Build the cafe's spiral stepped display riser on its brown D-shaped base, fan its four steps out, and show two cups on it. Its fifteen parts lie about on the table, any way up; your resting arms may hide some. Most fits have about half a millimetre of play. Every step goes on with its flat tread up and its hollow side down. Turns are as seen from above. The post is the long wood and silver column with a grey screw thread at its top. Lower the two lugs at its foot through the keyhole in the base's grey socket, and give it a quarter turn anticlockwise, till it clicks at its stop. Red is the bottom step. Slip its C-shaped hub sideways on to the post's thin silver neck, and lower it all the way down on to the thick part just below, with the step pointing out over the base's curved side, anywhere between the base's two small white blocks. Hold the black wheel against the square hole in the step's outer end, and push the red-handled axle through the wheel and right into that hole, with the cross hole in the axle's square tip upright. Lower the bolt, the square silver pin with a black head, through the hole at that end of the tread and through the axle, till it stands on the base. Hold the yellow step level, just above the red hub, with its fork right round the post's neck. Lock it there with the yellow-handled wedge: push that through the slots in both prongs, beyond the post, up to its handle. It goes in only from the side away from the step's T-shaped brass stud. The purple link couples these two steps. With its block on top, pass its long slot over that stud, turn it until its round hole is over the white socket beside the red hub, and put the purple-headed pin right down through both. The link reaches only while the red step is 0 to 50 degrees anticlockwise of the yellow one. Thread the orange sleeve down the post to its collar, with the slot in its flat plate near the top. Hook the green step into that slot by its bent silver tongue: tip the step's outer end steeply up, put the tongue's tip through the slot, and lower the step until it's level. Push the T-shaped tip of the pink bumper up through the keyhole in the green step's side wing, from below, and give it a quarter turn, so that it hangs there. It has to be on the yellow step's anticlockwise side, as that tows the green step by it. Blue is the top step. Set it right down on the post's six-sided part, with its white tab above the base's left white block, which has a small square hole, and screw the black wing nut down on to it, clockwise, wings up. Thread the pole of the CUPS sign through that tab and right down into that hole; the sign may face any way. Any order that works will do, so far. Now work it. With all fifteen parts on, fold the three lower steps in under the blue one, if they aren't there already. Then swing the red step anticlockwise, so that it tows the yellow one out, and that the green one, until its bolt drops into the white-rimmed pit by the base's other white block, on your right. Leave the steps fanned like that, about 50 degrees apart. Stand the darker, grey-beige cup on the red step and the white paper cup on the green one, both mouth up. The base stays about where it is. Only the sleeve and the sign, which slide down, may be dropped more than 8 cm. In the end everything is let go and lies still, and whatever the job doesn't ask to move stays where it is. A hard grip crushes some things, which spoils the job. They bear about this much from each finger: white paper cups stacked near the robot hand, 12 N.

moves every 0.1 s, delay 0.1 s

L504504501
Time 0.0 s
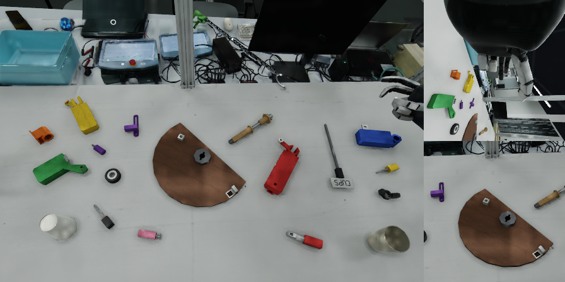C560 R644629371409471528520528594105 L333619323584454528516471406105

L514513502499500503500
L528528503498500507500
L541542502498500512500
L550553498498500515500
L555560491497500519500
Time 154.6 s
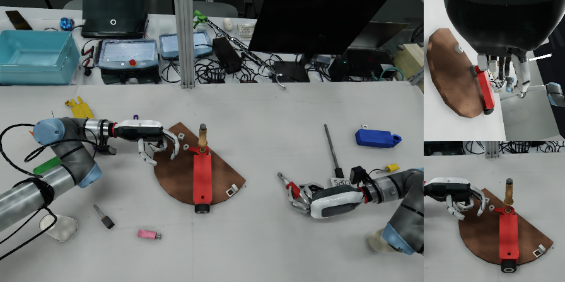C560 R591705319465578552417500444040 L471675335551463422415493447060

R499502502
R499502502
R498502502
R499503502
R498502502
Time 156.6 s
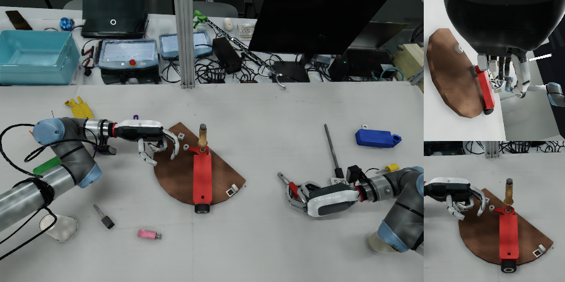C560 R590707321465578552417500444025 L471675335551463422415493447060

R500500500500500500480
R500500500500500500480
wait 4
R500487500
R500474500
R496461498501502501490
R493459495501504502490
R483456489501508503490
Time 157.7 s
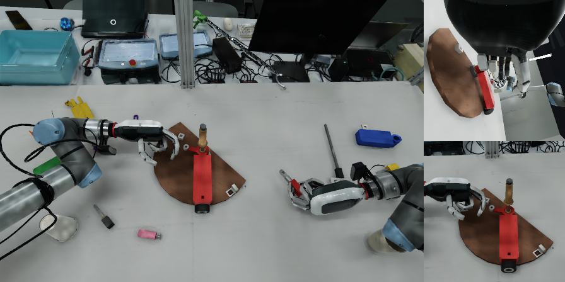C560 R588698320465577553417500445026 L471675335551463422415493447060

R477456485501511504490
R471456482501513505490
R471457482501514505490
R471457481501514505490
R471457481501514505490
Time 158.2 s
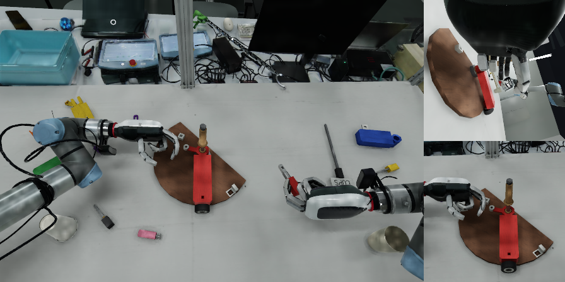C560 R577678314470574560408494461026 L471675335551463422415493447060

R472457482501513506490
R471456482501513506490
R482472488501509503490
R492488494500504501490
R502502501
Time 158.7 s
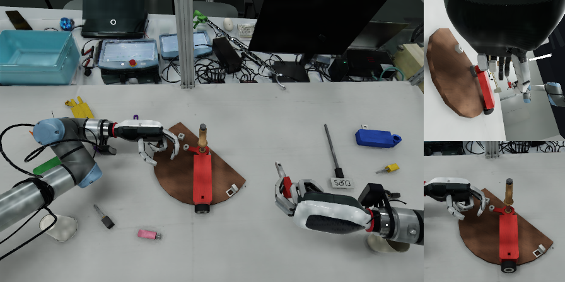C560 R565661306476571566403488478026 L471675335551463422415493447060

R500500500
hold
hold
R495503501
R480512501501502500490
R460525499501504500490
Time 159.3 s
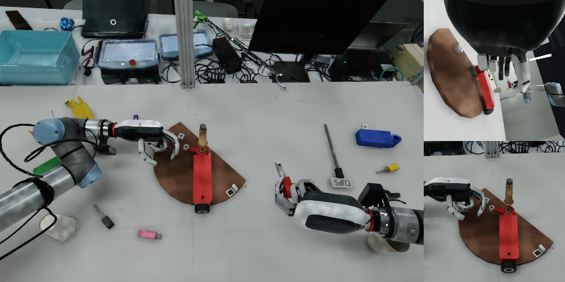C560 R564661307476571566403488478026 L471675335551463422415493447060

R439537492501506500490
R425543482501507499490
R416546469501507497490
R414543455502508495490
R418536442502507494490
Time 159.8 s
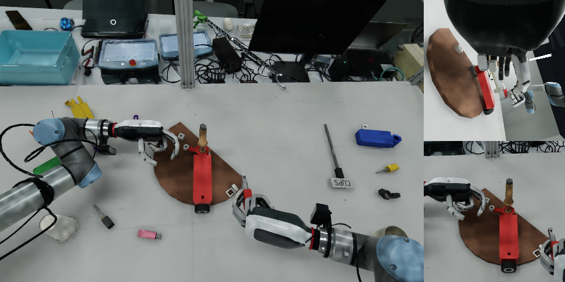C560 R535678300484570569401490487026 L471675335551463422415493447060

R428526435502507494490
R441517436502505494490
R456509446502504494490
R473504463501503496490
R489501483
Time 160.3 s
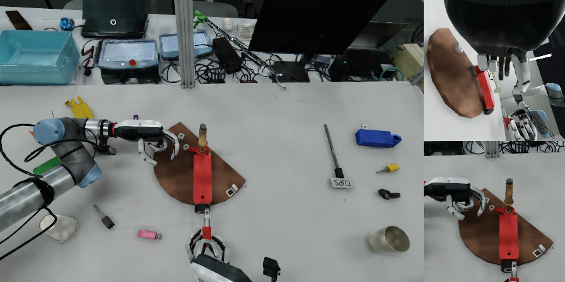C560 R507687274497569573400500496026 L471675335551463422415493447060

R498501495
hold
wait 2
R500507499
R500513500
R500518500
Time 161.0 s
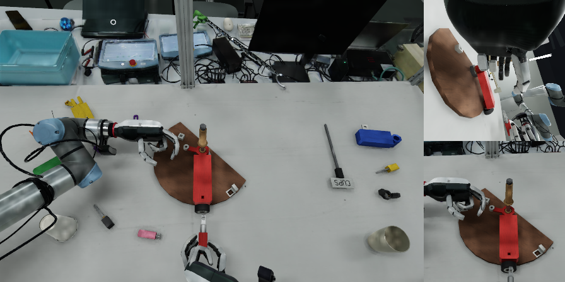C560 R505689271498569573400501497026 L471675335551463422415493447060

R501516501
R501515501
R501513501
R500509501
R500507502501499500490
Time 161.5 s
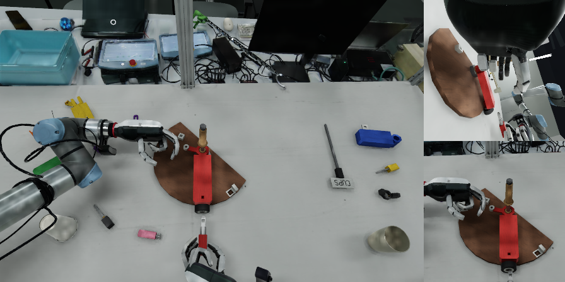C560 R505695271498569573400501497026 L471675335551463422415493447060

R500508503
R500509503
R501509503
R500508503
R500507503
